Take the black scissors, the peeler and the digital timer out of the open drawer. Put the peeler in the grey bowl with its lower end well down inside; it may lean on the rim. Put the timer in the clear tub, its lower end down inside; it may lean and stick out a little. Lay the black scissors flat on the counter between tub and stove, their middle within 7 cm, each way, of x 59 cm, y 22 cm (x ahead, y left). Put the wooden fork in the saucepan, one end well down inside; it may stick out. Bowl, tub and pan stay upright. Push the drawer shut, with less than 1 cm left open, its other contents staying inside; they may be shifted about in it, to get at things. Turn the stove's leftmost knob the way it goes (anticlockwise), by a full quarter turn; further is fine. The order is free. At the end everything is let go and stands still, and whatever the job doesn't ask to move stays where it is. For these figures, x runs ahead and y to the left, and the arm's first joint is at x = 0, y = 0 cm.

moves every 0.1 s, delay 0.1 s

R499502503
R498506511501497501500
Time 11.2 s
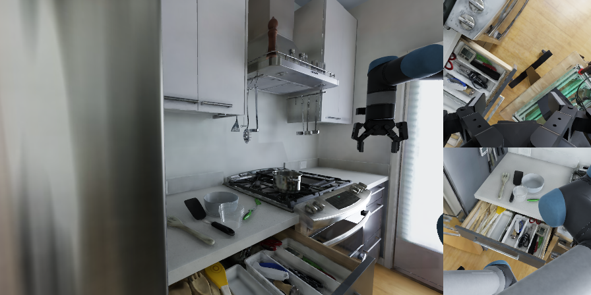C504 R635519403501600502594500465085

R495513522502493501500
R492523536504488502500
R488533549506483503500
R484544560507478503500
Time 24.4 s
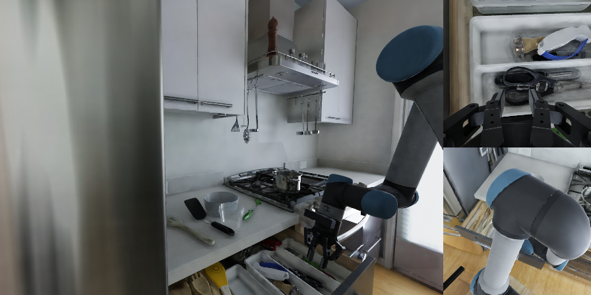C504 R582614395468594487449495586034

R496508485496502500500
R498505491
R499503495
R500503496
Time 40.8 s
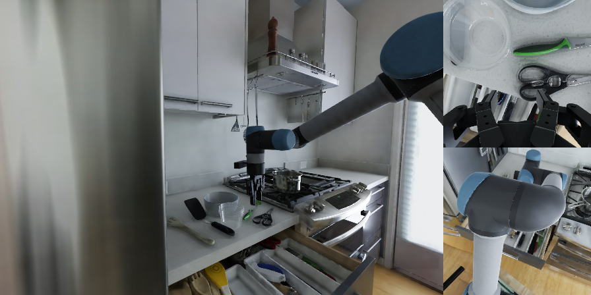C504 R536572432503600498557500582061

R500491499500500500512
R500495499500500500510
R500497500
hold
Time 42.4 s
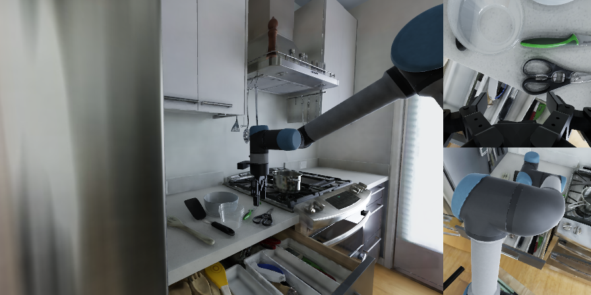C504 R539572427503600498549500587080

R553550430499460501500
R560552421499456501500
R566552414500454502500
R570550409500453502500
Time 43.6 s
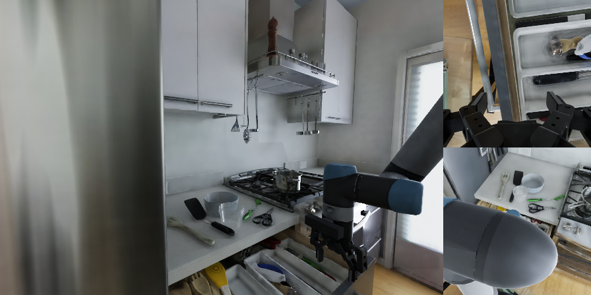C504 R583602371500600500451500587080

R514506482500493500500
R508503490500496500500
R504502494
R503501497
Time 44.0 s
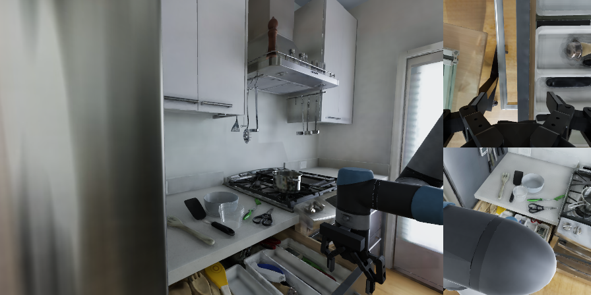C504 R588604366500600500444500583080

R502501498
R501501499
hold
hold
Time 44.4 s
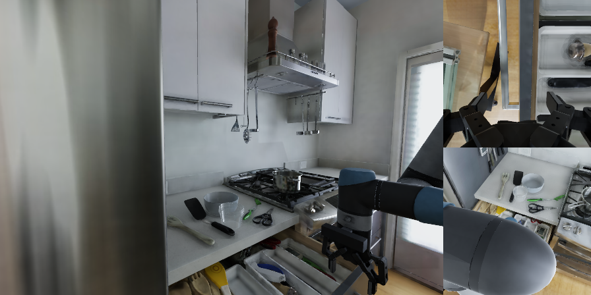C504 R588604365500600500443500582080

hold
R500507500
R501513499
R501518499
R501522498
R501524498
R501525498
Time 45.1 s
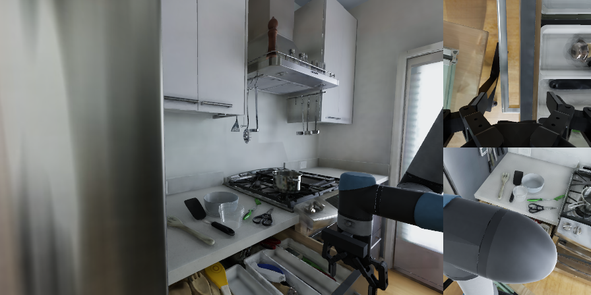C504 R588607365500600500443500582080

R501525498
R501520498
R503514496
R505509493
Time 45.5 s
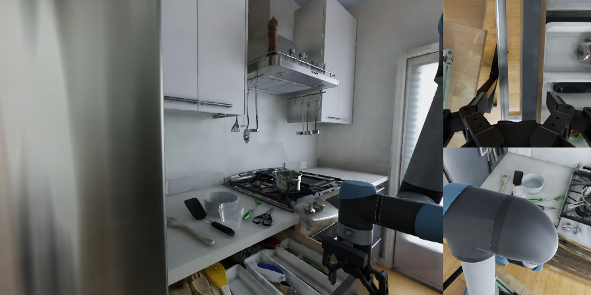C504 R589613364500600500443500582080

R507505490
R508503488
R510501485
R511501483
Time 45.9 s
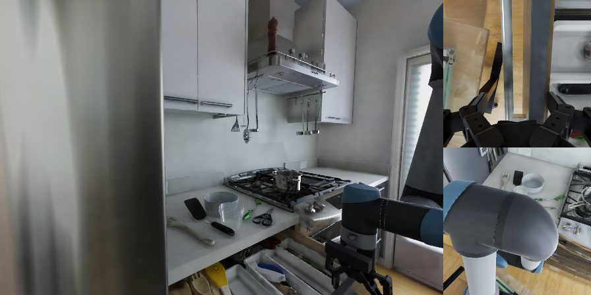C504 R590615362500600500443500582080

R512500482
R513500480
R513500481
R513500480
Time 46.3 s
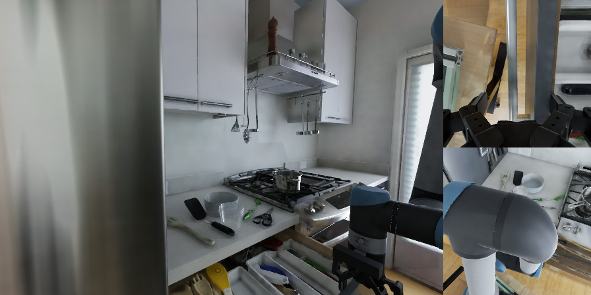C504 R592615359500600500443500582080

R513500480
R514500479
R514500479
R513500480
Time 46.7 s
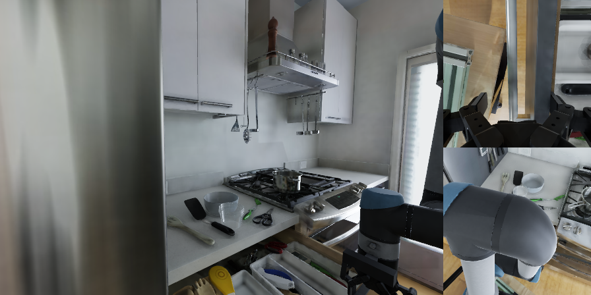C504 R596615354500600500443500582080

R510500485
R507500490
R502494496
R499489501
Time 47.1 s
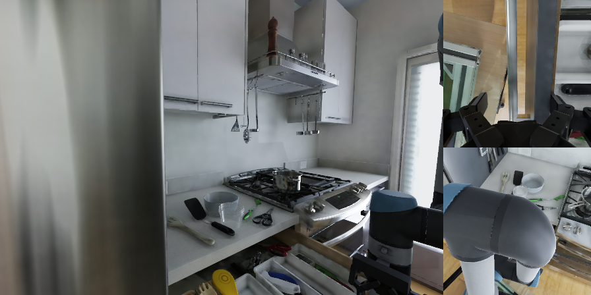C504 R599615350500600500443500582080

R497484504
R495480506
R495481507
R494479508
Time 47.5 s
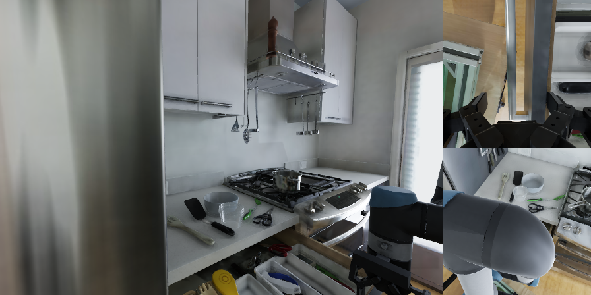C504 R598612351500600500443500582080

R494479509
R493478510
R493477510
R494479510
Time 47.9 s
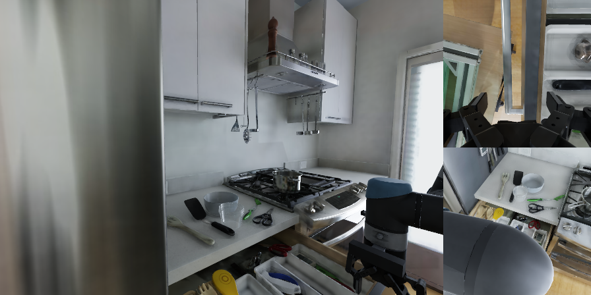C504 R597607352500600500443500582080

R495484508
R497489506
R498494504
R499496503
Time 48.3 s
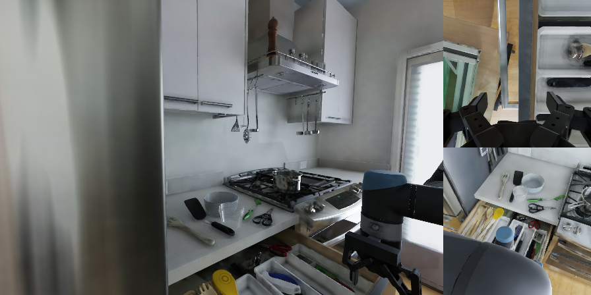C504 R596603354500600500443500582080

R499498502
R499499502
R499499502
hold
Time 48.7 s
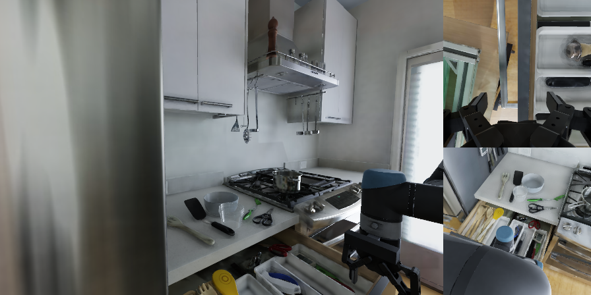C504 R596602354500600500443500582080

hold
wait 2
R497501505
R488504520503500501500
R475509541506500503500
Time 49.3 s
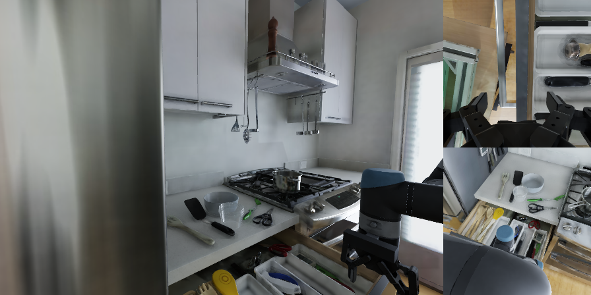C504 R595602355500600500443500582080

R462516565509500504500
R453526586512499505500
R448537600514499506500
R449546605515499506500
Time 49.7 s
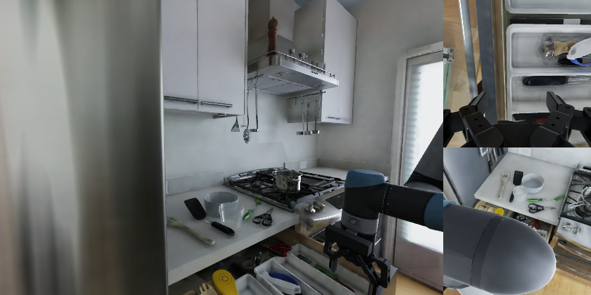C504 R587605368497600506443493582080

R455552600514500506500
R464551586513500505500
R475543565510500503500
R485531542507500502500
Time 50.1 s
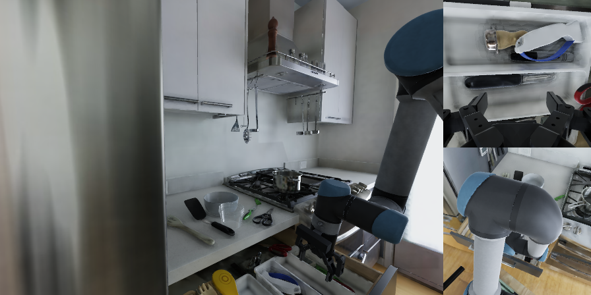C504 R577614390492598517443482580080

R492519524504500501500
R497511512
R499506505
R500504502
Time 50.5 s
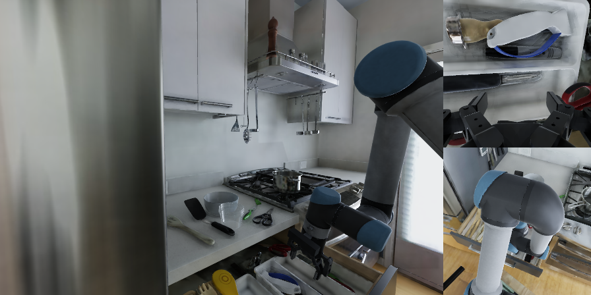C504 R573621400490597523444476579080

R500503500
hold
hold
hold
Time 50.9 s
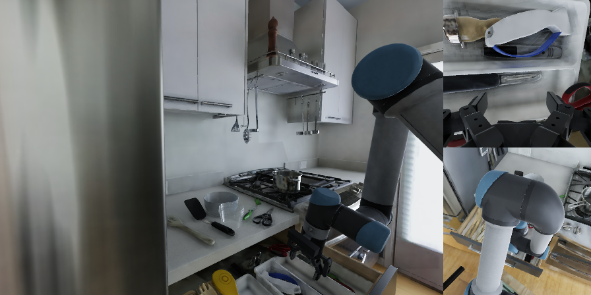C504 R573622401490597523444476579080

hold
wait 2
R498504497503500496500
R495508495506500491500
R495510494507500490500
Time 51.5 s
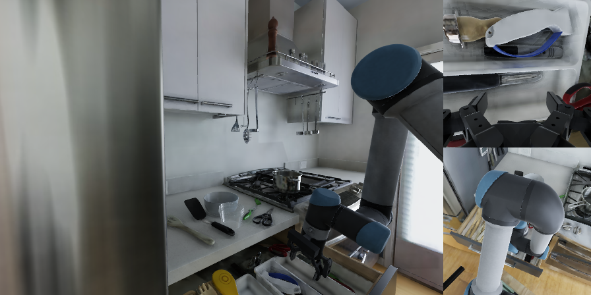C504 R573623401491597523444476579080

R493513493508500488500
R492515492509500486500
R493513492508500488500
R495513494506500491500
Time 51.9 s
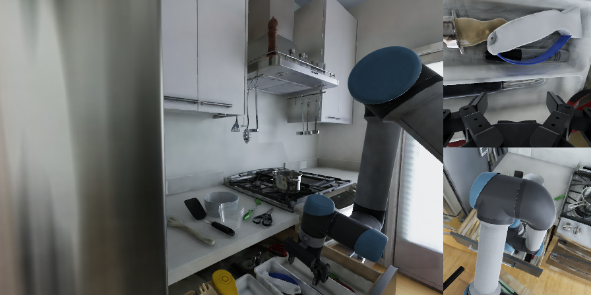C504 R571625399501595530441476577080

R496512496504500494500
R498512498502500497500
R499513499
R499510499
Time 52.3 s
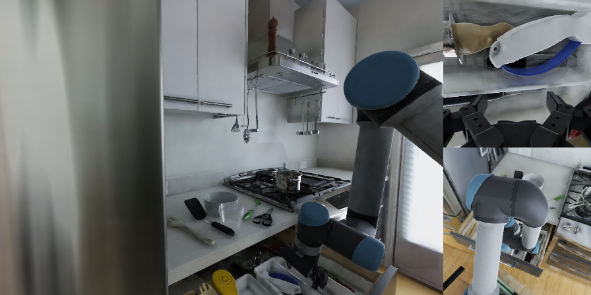C504 R570628398506594534440477576080

R500507500
R505504502
R510502504
R515501506
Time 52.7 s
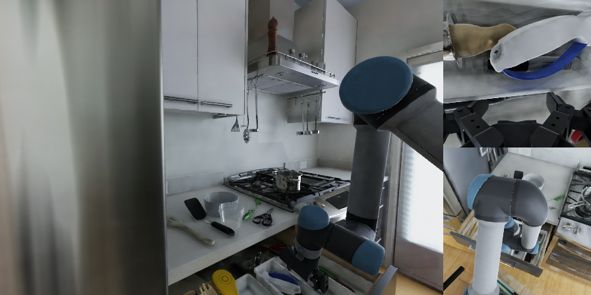C504 R570630398507594534440477576080

R518501506
R516501505
R512501504
R507501502
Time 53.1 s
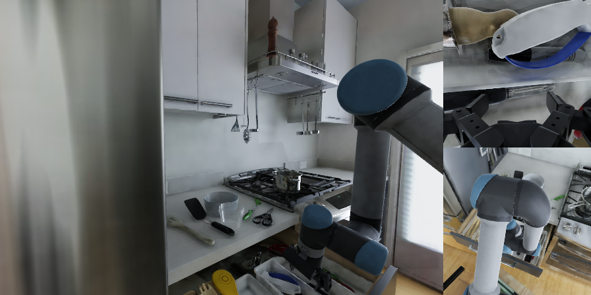C504 R574630399507594534440476576080

R505495501499500501500
R503489500497500503500
R502483500496500505500
R501478500495500507500
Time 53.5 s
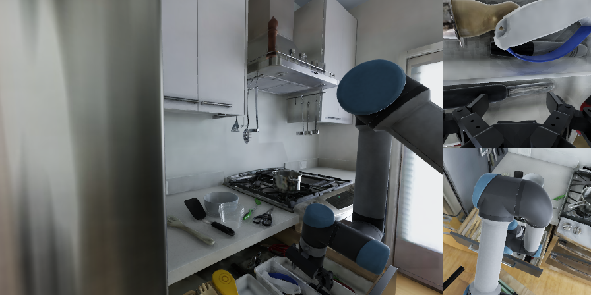C504 R575630400506594534440477576080

R501476501495500507500
R500474501495500508500
R500474501495500508500
R500478501496500506500
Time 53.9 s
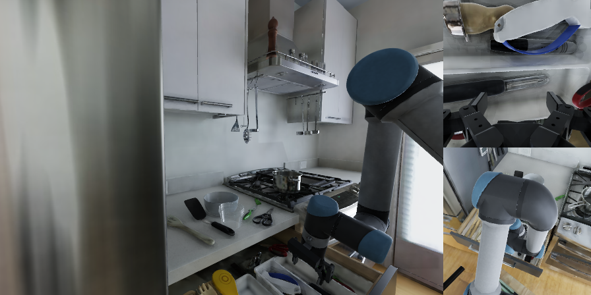C504 R575624400500596529441477577080

R500484501497500504500
R500489500499500503500
R500494500
R500496500
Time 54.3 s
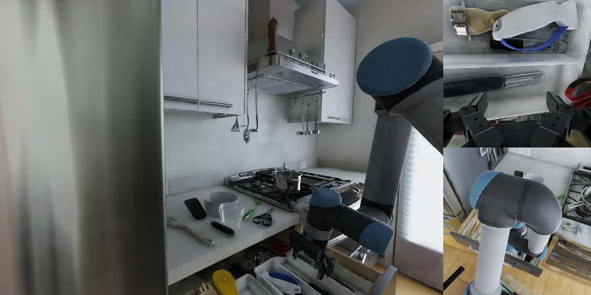C504 R575621400497596527442476578080

R500497501
R499497501
R499498501
R499498501
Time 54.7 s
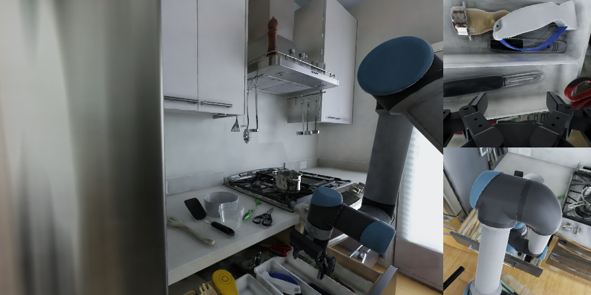C504 R575620400496596527442476578080

hold
hold
hold
hold
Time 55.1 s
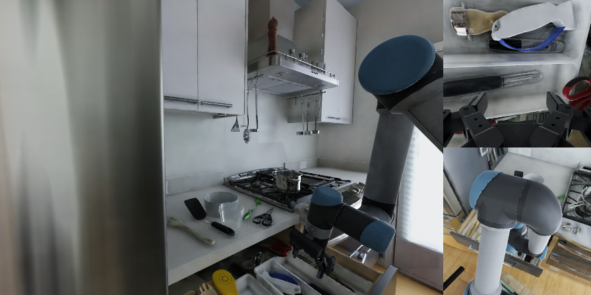C504 R575620400496596527442476578080

hold
R504502507499501500500
R512504526497501502500
R524507550494502505500
R537509570493502507500
R546509578493502509500
R544508569495502508500
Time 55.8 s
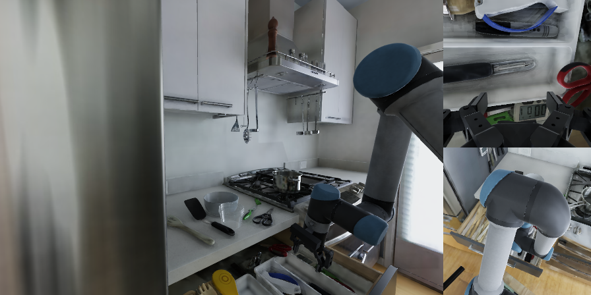C504 R578620407494597524444476579080

R533506550497501506500
R522504530498501504500
R512503516
R506503507
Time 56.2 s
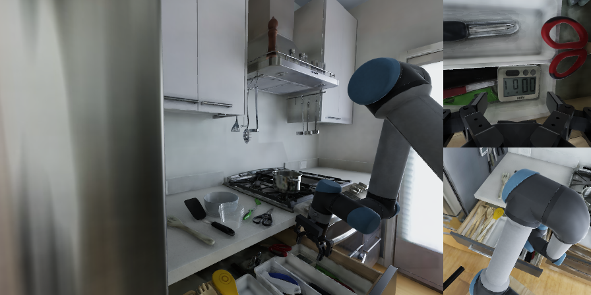C504 R588621423488597521446476581080

R503503503
R501503501
R500502500
hold
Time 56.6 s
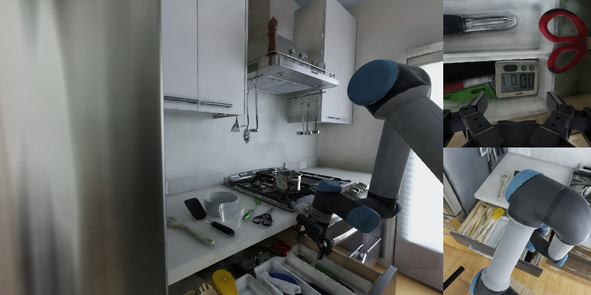C504 R589622425487597520447476581080

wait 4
R500506499
R501512499
R501517499
R501521500
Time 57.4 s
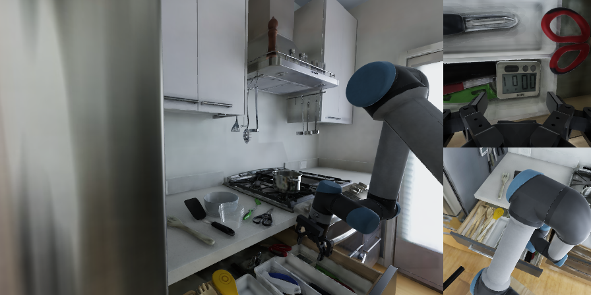C504 R589623425487597520447476581080

R501523500
R501519501
R502517500
R502514500
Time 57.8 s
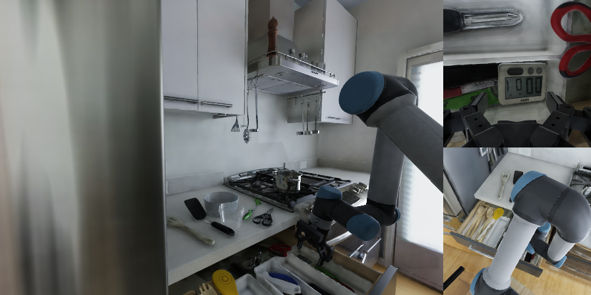C504 R589628424487597520447477581080

R502513499
R502512499
R505509495
R509506492
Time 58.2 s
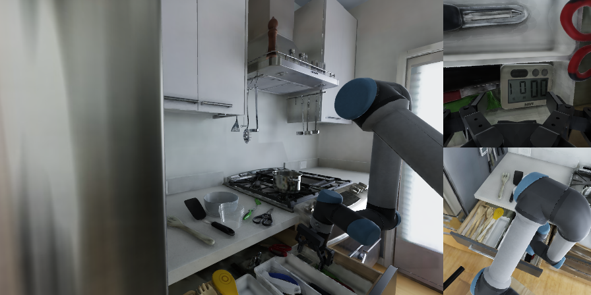C504 R590632424487597520447477581080

R512504488
R514502485
R515501483
R515500482
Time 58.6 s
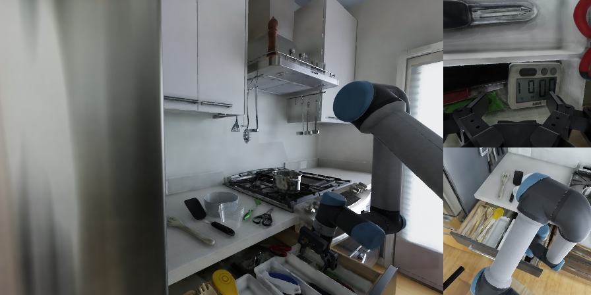C504 R592633422487597520447476581080

R512500486
R509500490
R505494494
R503488497
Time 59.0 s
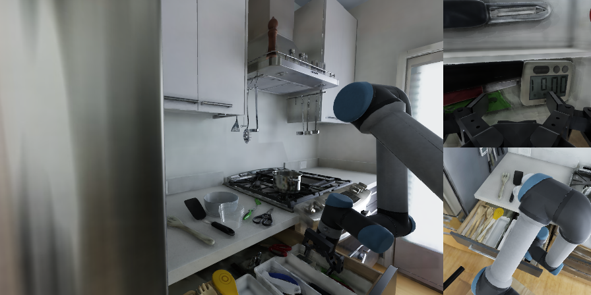C504 R595633418487597520447476581080

R501484498
R497486505499500499500
R493489510
R490493515497500498500
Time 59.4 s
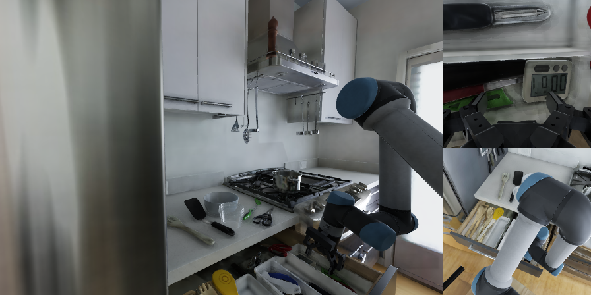C504 R595631417487597519447477581080

R487496518497500498500
R488497516497500498500
R488497516497500498500
R489497516498500498500
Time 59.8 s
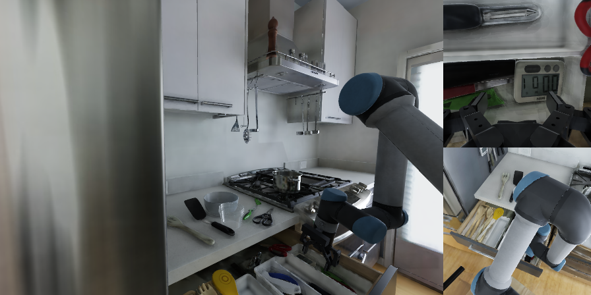C504 R594630420489598517446480582080

R489497515498500498500
R489497515
R490497514498500498500
R490497513
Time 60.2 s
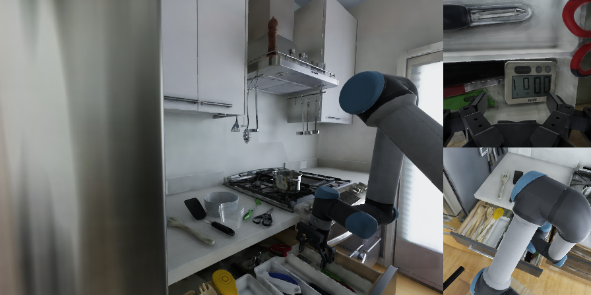C504 R591630424491599514446483582080

R491497513498500499500
R492497511
R494497509
R495497506
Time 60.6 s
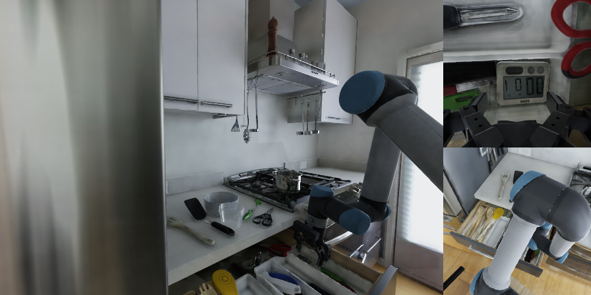C504 R590630426492599512446485583080

R496499504
R496500503
R497502503
R498504502
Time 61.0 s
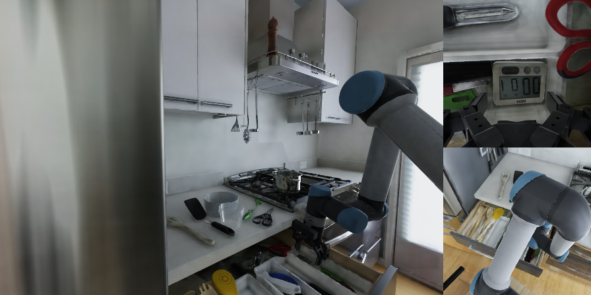C504 R589630427492599512446485583080

R498505501
R499505501
R499505501
R499505501
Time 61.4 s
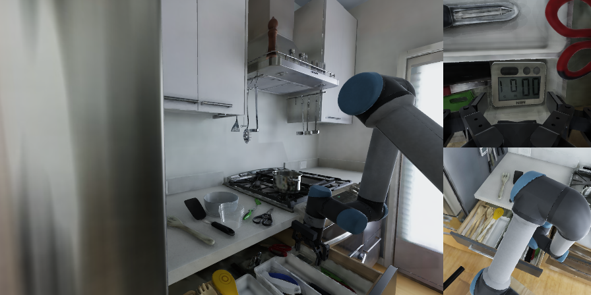C504 R589631427492599512446485583080

R499505501
R499504501
R499504500
R499504500
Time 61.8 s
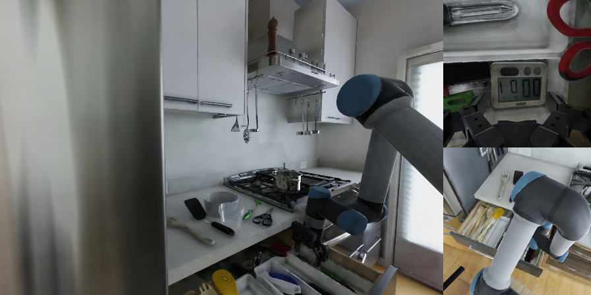C504 R589632427492599512446485583080

R499504500
R499505501
R499505501
R499505501
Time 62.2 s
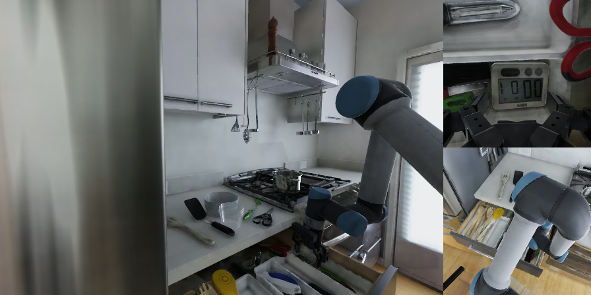C504 R589633427492599512446485583080

R499505501
R499503501
R499502501
R499501500
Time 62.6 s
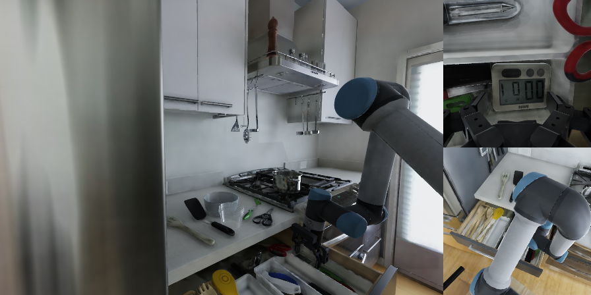C504 R589634427492599512446485583080

hold
hold
R499500500500500500475
R499500500500500500475
R499500500500500500475
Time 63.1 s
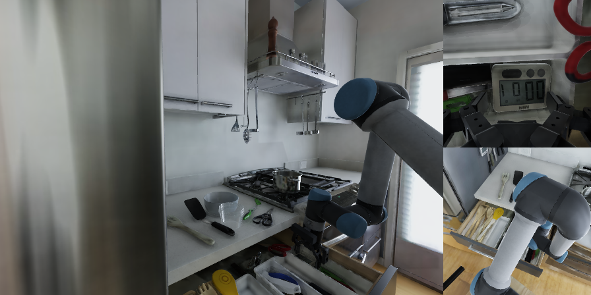C504 R589634427492599512446485583080

hold
R500500499500500499485
R501498498499500499486
R501493497499500499487
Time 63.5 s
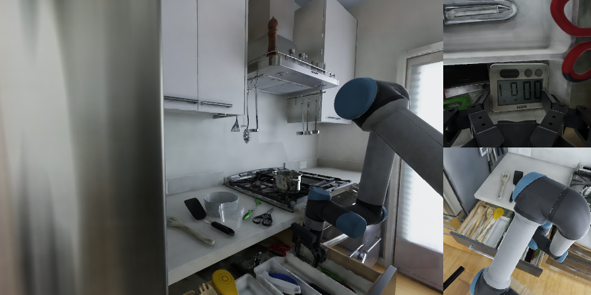C504 R588634428491599513446484583068

R502487495499500499487
R502487496
R502483496
R502481496
